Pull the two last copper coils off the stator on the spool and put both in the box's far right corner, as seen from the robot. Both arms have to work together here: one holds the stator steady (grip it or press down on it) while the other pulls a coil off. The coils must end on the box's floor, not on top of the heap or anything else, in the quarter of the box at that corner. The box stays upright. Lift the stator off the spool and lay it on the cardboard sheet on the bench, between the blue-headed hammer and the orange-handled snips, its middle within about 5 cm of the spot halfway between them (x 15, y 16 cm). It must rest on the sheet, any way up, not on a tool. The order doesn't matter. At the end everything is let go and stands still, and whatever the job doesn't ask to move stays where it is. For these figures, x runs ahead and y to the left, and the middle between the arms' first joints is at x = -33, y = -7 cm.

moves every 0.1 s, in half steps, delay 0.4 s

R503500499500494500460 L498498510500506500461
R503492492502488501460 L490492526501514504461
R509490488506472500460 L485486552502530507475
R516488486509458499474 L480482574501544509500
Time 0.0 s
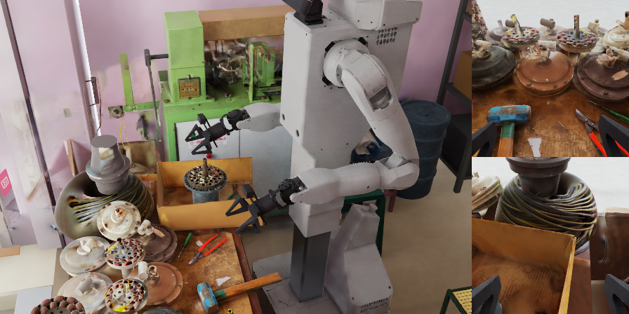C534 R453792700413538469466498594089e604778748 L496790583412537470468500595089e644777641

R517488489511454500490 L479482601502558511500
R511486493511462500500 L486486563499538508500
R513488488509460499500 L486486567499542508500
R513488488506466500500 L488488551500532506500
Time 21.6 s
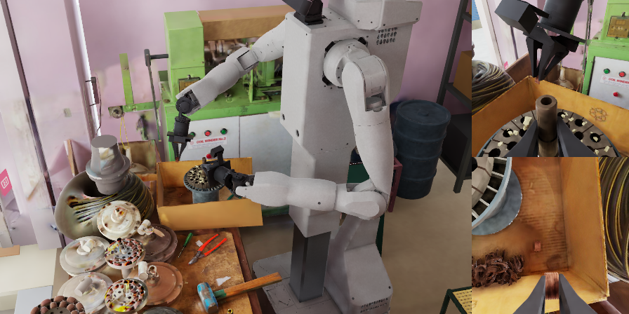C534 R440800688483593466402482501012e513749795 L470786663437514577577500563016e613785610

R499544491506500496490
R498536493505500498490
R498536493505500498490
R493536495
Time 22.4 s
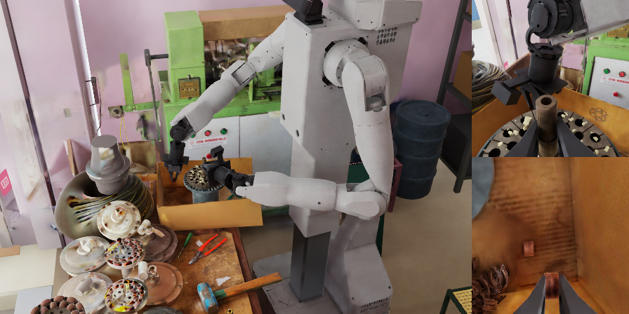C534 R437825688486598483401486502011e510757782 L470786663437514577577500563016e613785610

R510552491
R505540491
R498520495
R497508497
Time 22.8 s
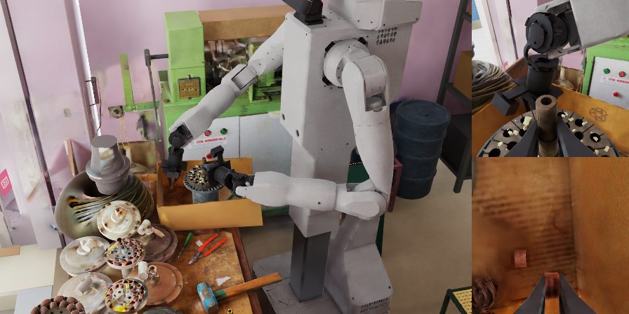C534 R435833687485597483401485502011e511761779 L470786663437514577577500563016e613785610

R495498496500500500514
R495496496500500500511e503506492
R498496495498500499508e505508493
R501498492
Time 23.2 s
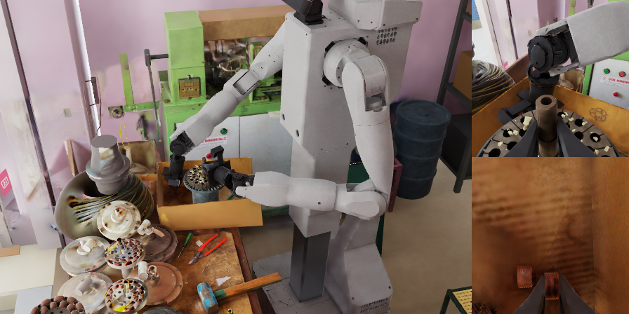C534 R436840687486598483401487503011e514764775 L470786663437514577577500563016e613785610

R501500496
hold
R499496497
R499496497
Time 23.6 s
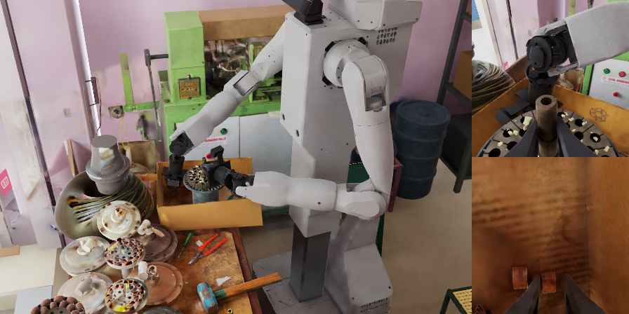C534 R435840686485598484401485502021e514765774 L470786663437514577577500563016e613785610

R499498497
hold
R499498497
R499498497
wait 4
R500490500 L498492499
R500480500 L500484500
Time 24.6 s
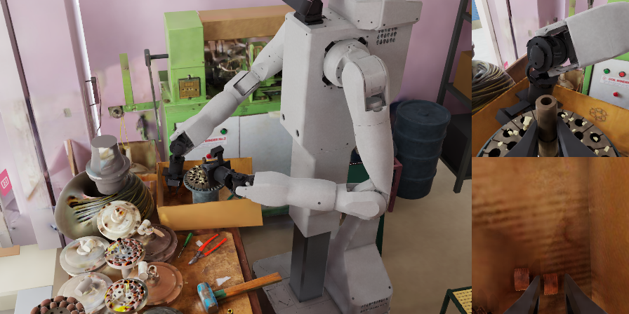C534 R436840686486597483401486502021e515765774 L470786663437514577577500563016e613785610

R499462502 L500458500
R498444499 L500434500
R494446506 L499408502500502506490
R488450509e498494510 L497382503502502511490
R492452505e504498508 L495374483505498517490
R497452501499500504500 L493376466506492519490
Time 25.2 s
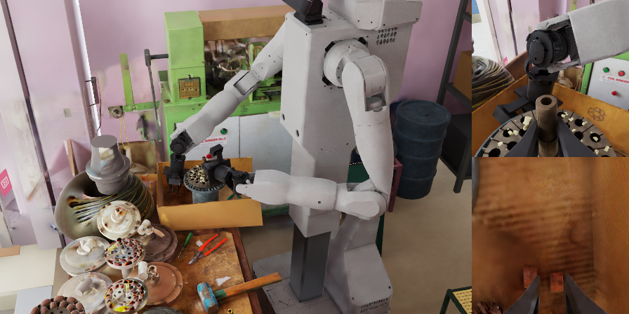C534 R438837685488598483401488502021e514765775 L471786663437518576577497564016e613785610

R509464499497498501500 L498410434505482517490
R506466502495498502500 L508446414505476515490
R502460507494500504500 L518470396504472512490
R499450508492500505500e518502515 L523478389502470511490
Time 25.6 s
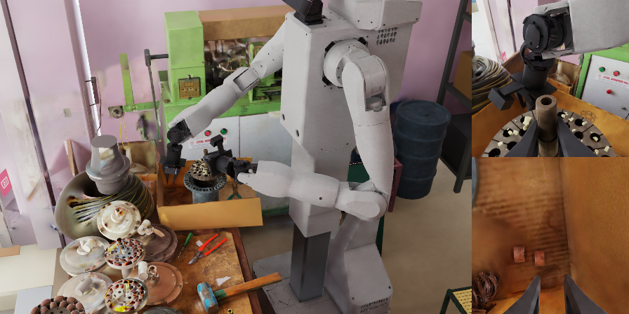C534 R434826686485597482401485503021e513763778 L472775661437522575576495565016e613785608

R500428506489500507500e521500518 L522466385503468516490
R506414502485498505500 L520456386504468518490
R516404508479496499540 L520456386502468518490
R517402523475496493540 L518460385502468518490
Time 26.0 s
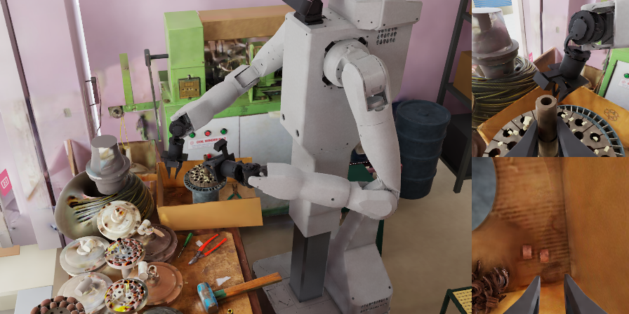C534 R436818686484596478401485503021e514761781 L474772641424521561562496579016e621783609

R515424540473496486540 L517466389502468518490
R524450540474492478536e532494531 L514472390502468518490
R525478530482494481524e526502516 L511498400502470518490
R518494519488496485509 L508522407500472517490
